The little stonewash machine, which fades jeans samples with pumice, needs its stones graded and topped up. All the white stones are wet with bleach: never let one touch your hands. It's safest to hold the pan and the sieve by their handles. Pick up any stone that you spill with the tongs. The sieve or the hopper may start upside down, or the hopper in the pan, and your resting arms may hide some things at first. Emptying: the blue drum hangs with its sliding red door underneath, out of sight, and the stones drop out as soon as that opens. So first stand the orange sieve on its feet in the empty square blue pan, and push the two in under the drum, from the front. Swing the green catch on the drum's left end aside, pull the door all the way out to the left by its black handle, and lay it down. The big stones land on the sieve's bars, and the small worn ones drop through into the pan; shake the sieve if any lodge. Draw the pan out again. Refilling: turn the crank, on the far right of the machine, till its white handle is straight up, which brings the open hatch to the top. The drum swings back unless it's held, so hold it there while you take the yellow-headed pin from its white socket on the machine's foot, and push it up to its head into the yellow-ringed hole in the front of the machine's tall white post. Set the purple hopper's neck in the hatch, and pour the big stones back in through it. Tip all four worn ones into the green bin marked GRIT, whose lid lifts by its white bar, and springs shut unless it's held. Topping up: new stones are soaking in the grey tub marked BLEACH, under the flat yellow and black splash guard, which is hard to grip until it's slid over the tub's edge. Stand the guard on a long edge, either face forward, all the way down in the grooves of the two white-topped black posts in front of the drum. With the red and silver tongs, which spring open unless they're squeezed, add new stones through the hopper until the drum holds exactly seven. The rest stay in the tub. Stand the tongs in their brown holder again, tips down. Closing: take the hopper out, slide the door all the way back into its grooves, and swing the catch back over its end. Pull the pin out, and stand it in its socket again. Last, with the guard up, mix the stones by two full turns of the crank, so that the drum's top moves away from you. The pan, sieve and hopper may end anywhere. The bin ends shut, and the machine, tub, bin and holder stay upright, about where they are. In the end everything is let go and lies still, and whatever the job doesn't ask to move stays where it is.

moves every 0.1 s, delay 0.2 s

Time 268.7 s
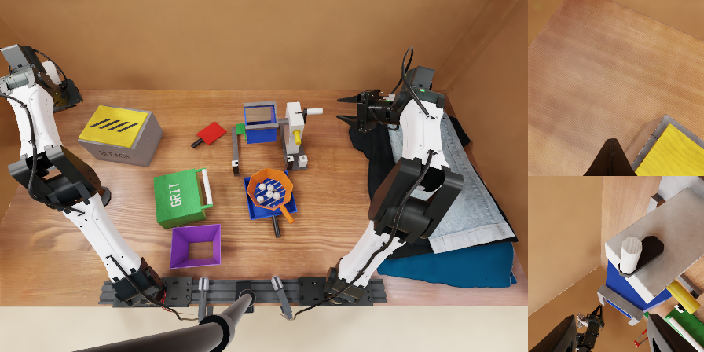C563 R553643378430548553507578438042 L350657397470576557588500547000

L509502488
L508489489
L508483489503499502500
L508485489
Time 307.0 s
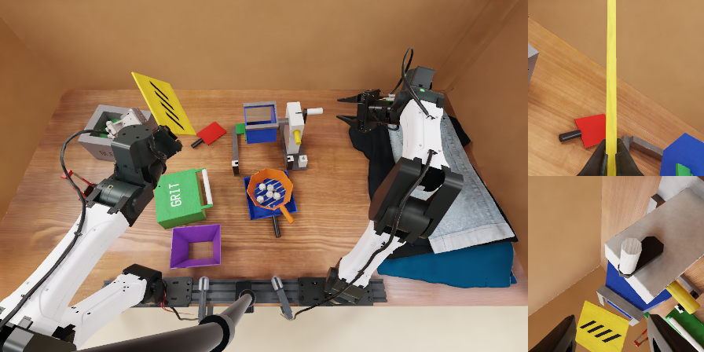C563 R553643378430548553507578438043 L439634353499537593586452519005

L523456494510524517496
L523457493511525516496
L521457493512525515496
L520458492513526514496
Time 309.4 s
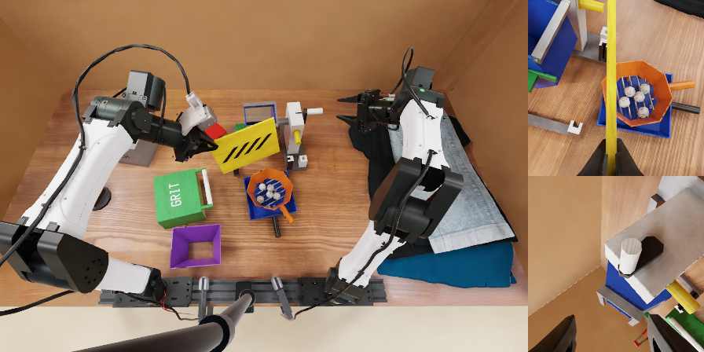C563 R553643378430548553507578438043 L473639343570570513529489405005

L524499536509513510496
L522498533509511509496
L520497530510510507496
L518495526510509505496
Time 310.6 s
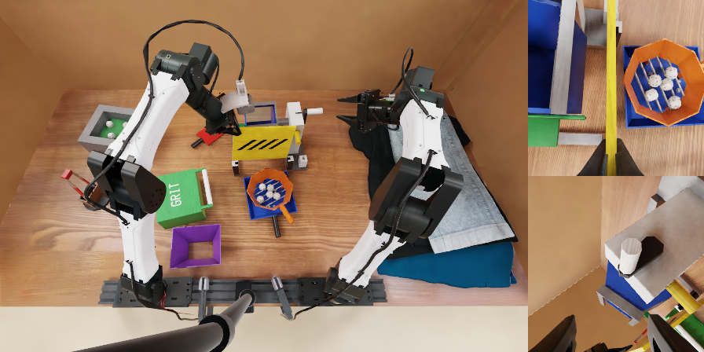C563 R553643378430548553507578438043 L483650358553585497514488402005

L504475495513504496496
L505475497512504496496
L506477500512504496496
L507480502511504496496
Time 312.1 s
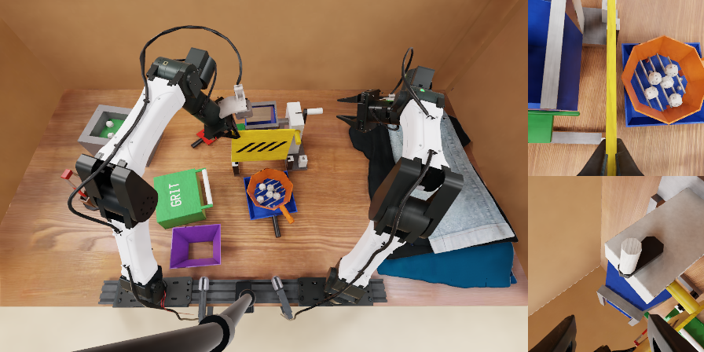C563 R553643378430548553507578438043 L482648356554584501513493401005

L506486501506503497496
L505486501506503498496
L506486501506503498496
L505486502506503497496
L506486502507503497496
L506486502507503497496
L506486502506503497496
L505486502506503497496
L506486502507503497496
L506486502507503497496
L506486502506503497496
L506486502506503497496
L506486502506503497496
L506486502506503497496
L506486502506503497496
L506486502506503497496
L506486502506503497496
L505486502506502497496
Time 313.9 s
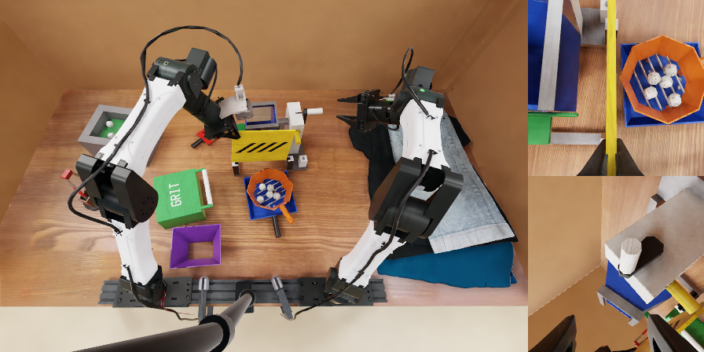C563 R553643378430548553507578438043 L483648356554584501512493401005

L505487502506502498496
L503489501504501498496
L502490501503501498496
L502491501503500498496
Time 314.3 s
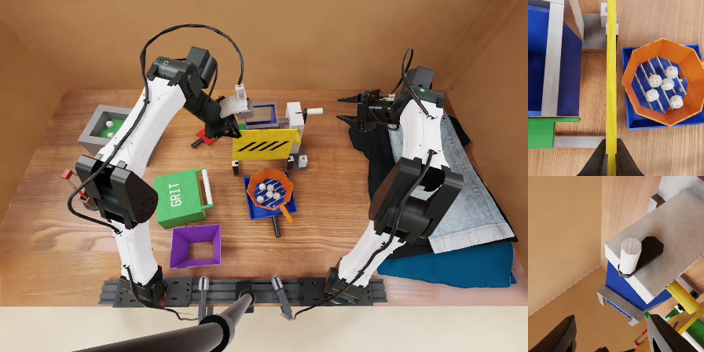C563 R553643378430548553507578438043 L483647356555583502510496401005

L502492501503500499496
L501493501
L501493501
L501493501
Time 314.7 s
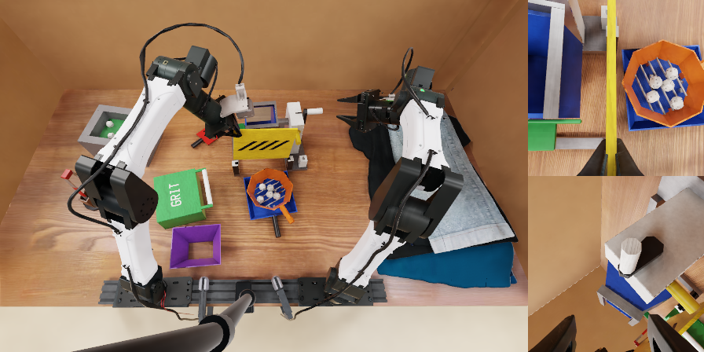C563 R553643378430548553507578438043 L484646356556583502510496401005

L501493501
L501493501
L501494501
L500495502
L500497501
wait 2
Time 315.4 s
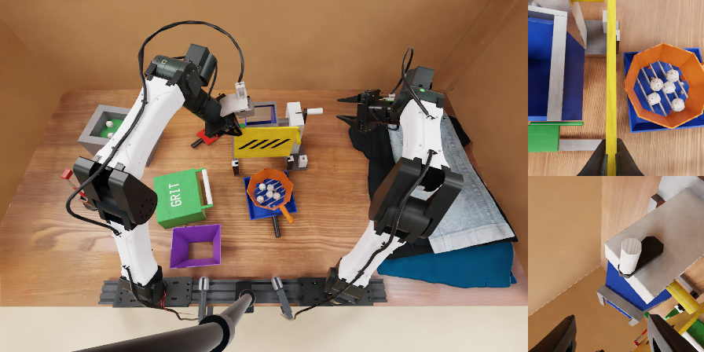C563 R553643378430548553507578438043 L484644356556583504510498400005

hold
L500503500501500501496
L501506499501500503496
L501508497501500505496
L500511496499500505496
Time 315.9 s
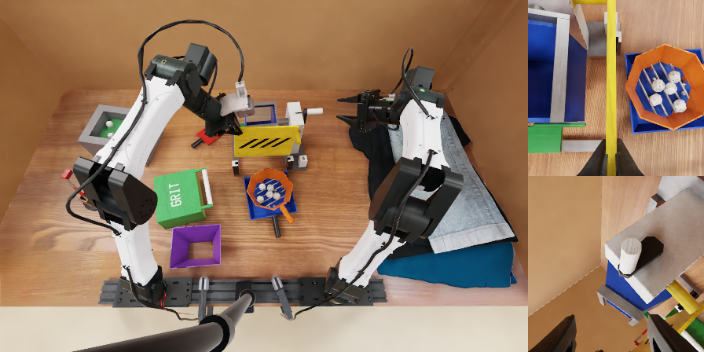C563 R553643378430548553507578438043 L485644357557582506509501400005

L497512497498499504496
L496512498497499503496
L495512498497499503496
L496511498497499502496
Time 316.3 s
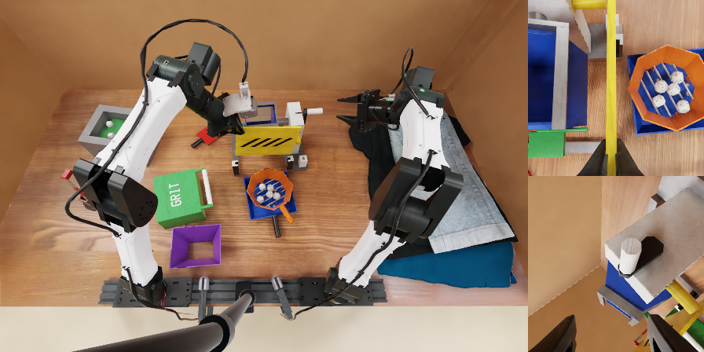C563 R553643378430548553507578438043 L486644356555583507508503400005

L496511498497499502496
L496511498496499502496
L496511498496499502496
L496511498497499502496
L496511498497499502496
L496511498497499502496
L496511498497499502496
L496511498497499502496
L496511497496499502496
L496510497496499502496
L496509498497499502496
L496508499497499502496
L496508498497499502496
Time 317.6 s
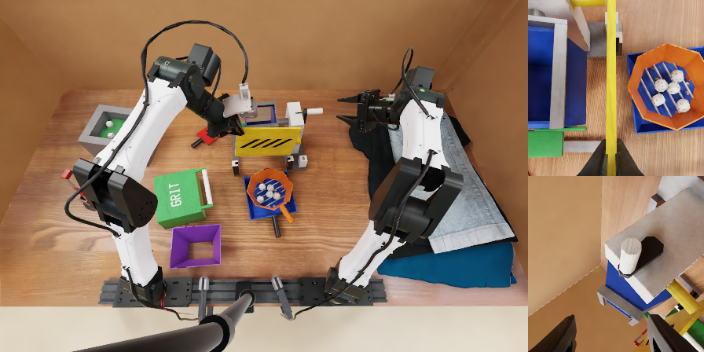C563 R553643378430548553507578438043 L485645356554584506508502400005

L496508499497499502496
L496508498497499502496
L496508498497499502496
L496508498497499502496
L496508498497499502496
L496508498497499502496
L497508498497499502496
L498506499
L499504500
L499504500
L499503500
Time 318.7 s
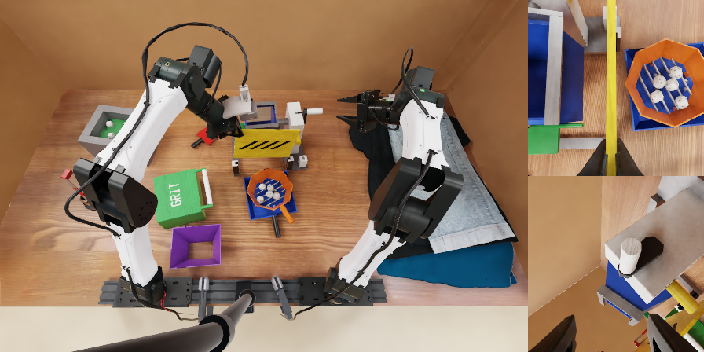C563 R553643378430548553507578438043 L485645356553584506508501400005

L499507501
L500511501
L500512501
L500508502
L499505502
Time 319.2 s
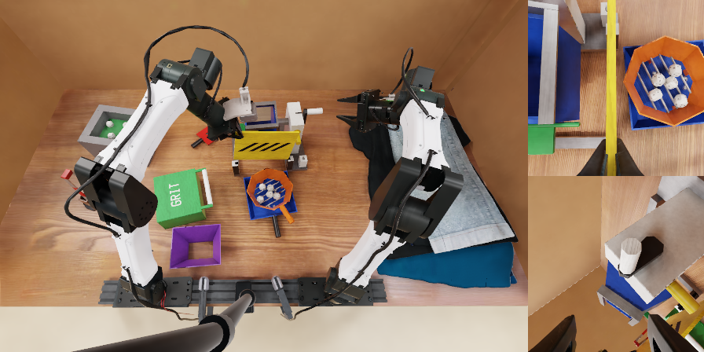C563 R553643378430548553507578438043 L485648356553585504509500400005

L499505502
L499506501
L500506500
L501505499
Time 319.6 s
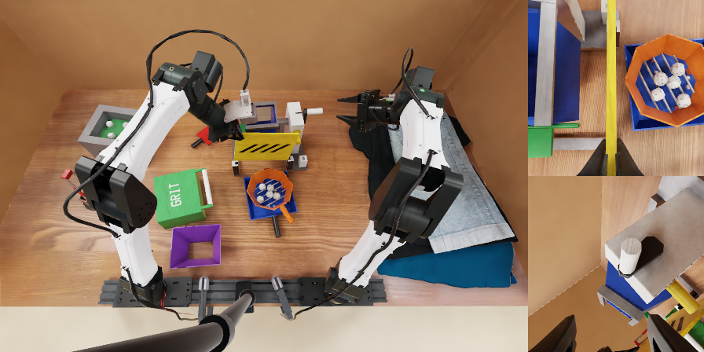C563 R553643378430548553507578438043 L485650356553585505509500400005

L501503498
L501502499501500499496
L502503501
L502504502500500498496
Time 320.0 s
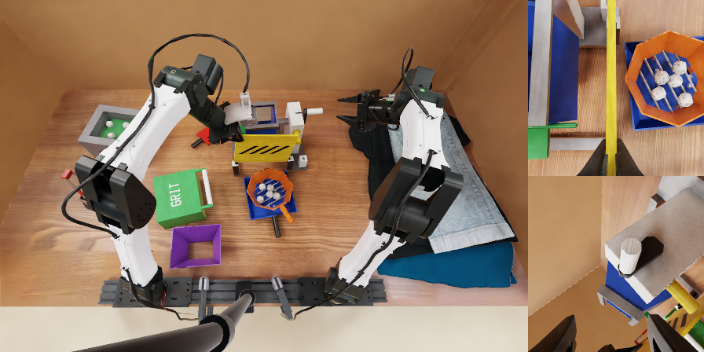C563 R553643378430548553507578438043 L485651356553585505509500400005

L502504503500500497496
L502505501500500496496
L503504499500500496496
L501502498500500496496
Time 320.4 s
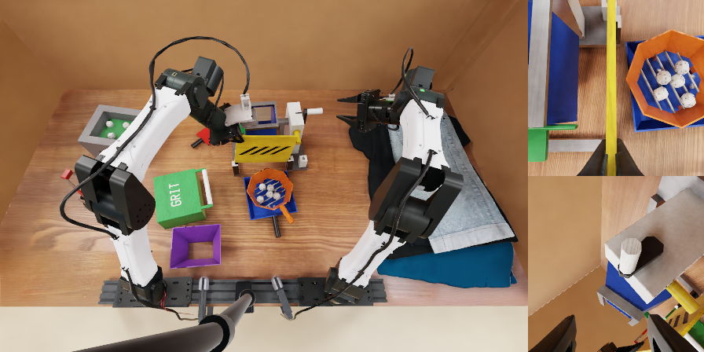C563 R553643378430548553507578438043 L485654356553584505509501400005

L500500498501500495496
L499501499500500495496
L498503500500500494496
L497505501500500494496
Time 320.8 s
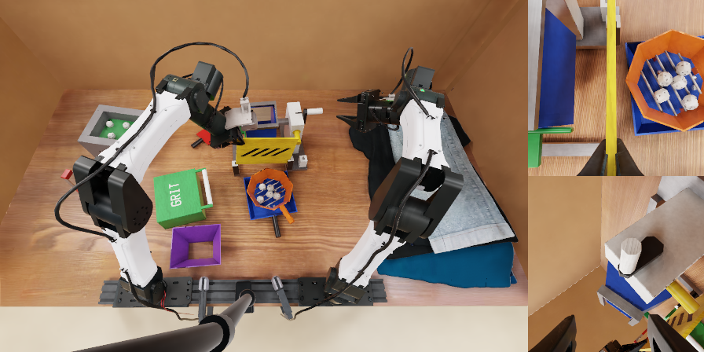C563 R553643378430548553507578438043 L485656356555583506509501400005

L496506502500501493496
L497503501500501494496
L497502500501501495496
L497502499501501495496
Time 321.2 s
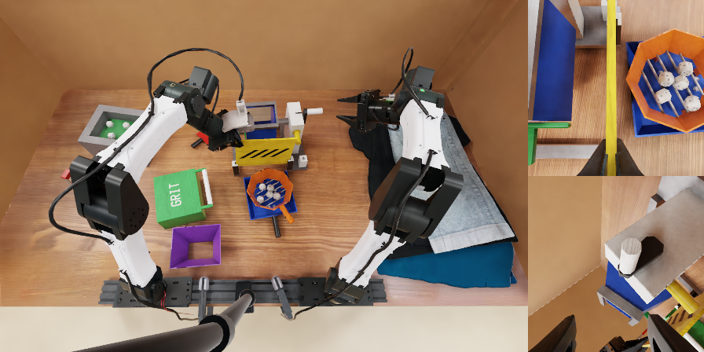C563 R553643378430548553507578438043 L483658356559581506510500400005

L497503499501501495496
L497503499501501495496
L498504500501501496496
L499505500500501497496
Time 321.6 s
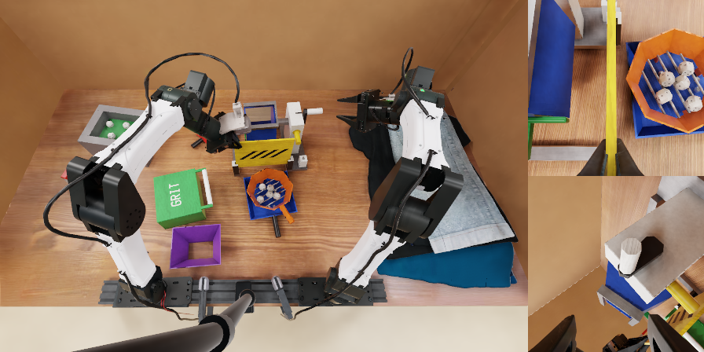C563 R553643378430548553507578438043 L483660356561579506510500400005

L499503500
hold
hold
hold
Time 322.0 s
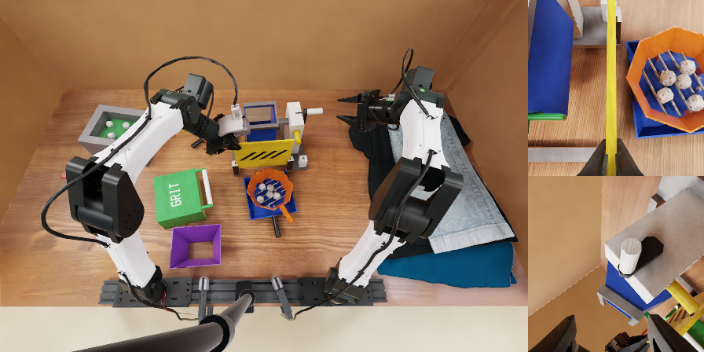C563 R553643378430548553507578438043 L482661355562578506509501400005

L500506501
L500511501
L500514501
L500513501
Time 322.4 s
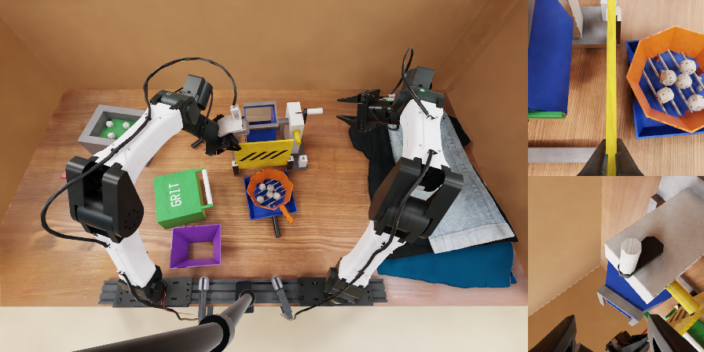C563 R553643378430548553507578438043 L482663356562578506509500400005

L500511501
L500508501
L500508502
L500509502500501500496
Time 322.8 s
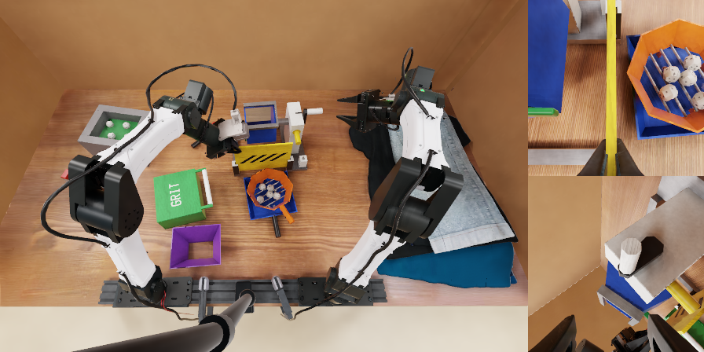C563 R553643378430548553507578438043 L482666355563578506509501400005

L500511502
L500512502
L500510502
L500508502
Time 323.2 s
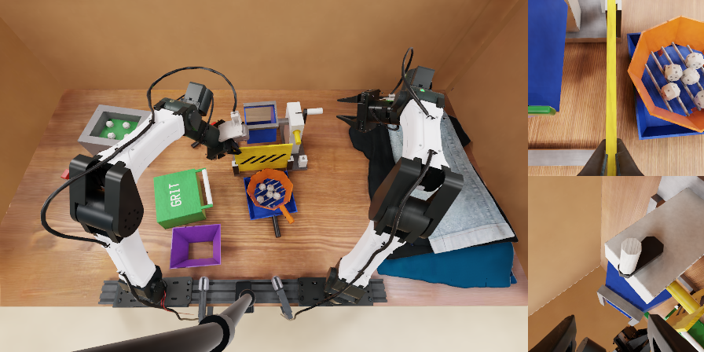C563 R553643378430548553507578438043 L482667356563578507509501400005

L500507502
L500507502
L500507502
L500507502
L500507502
L500506502
L500506502
L500506502
L500506502
L500506502
L500505502
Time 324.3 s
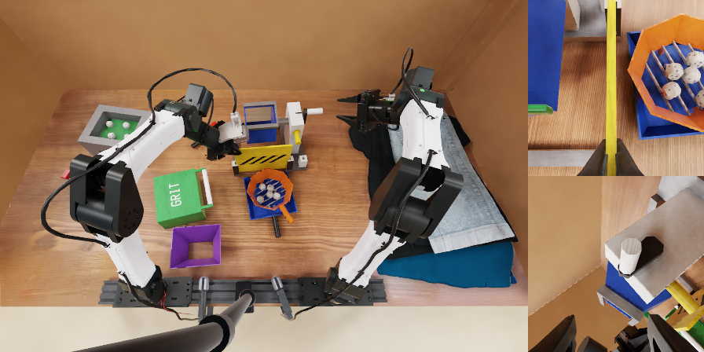C563 R553643378430548553507578438043 L482668356563577506509501400005

L500504501
L500504501
L500503501
L500503501
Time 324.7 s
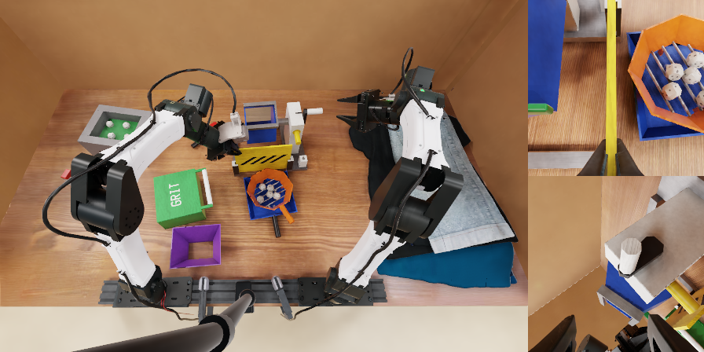C563 R553643378430548553507578438043 L482668356564577506509500400005

L500503501
L500503501
L500503501
L500503501
L500503501
L500503501
L499503501
L499503501
L499503501
L499503501
R490504489502498498500 L498503502501499501518
R481509478503496495500 L498503502501499501518
R474510468504494492500 L499503500500500501513
R479500477506494492500 L500499496
R479499478507494491500 L496483497501500499500
R478505475507494490500 L492468497504500498500
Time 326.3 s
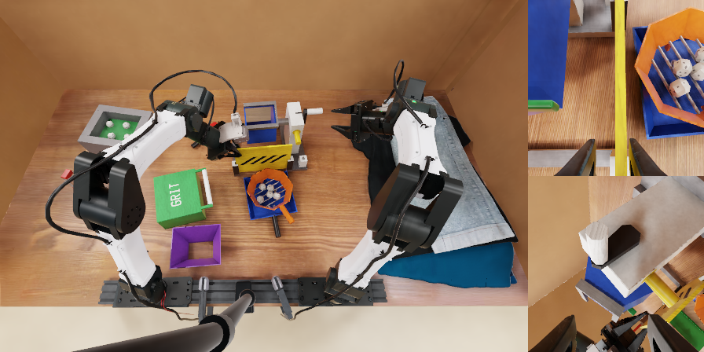C563 R547647371430550550512578439043 L482670357562578507509502400022

R472510468506493489500 L490454500507500497500
R480504478506494491500 L492454504509499496500
R481504478506494491500 L486449500509500496500
R479508475506494490500 L481446494507500497500
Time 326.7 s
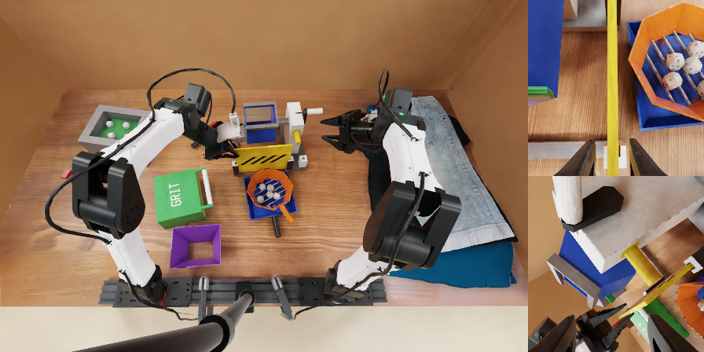C563 R539650362430553548522580444043 L479667357562579506509501400022

R473512468506493489500 L475441494507500496500
R482506478506495491500 L484448497509500496500
R483507479506495491495 L494459498509501495500
R480510476506495490495 L501469495507502495500
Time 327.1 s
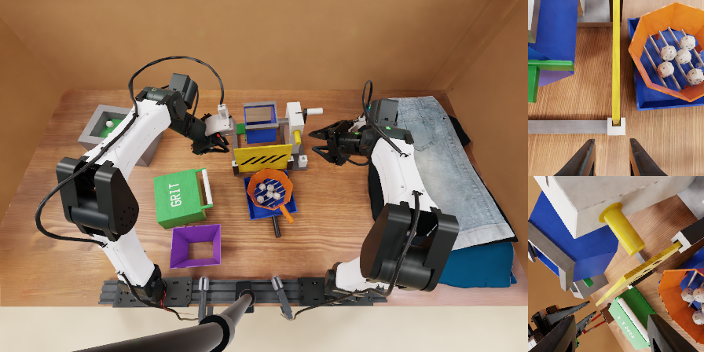C563 R531653354431556546532580449043 L471659356561579507510502401022

R474513468505493489500 L503474494505501496500
R483507478505496491500 L503474494504501496500
R485508480505496491500 L503474494504500496500
R482511477505496490500 L503474495505500496500
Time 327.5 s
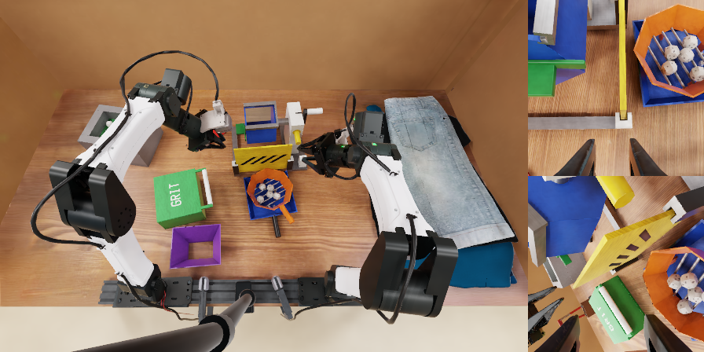C563 R524655346432560543541579455038 L471657357561579508509503400022

R476514469505494489500 L503474496505500495500
R485509479505497492500 L503474496505500495500
R486510481504498492500 L503474495505500496500
R483512478504497491500 L503474495505500496500
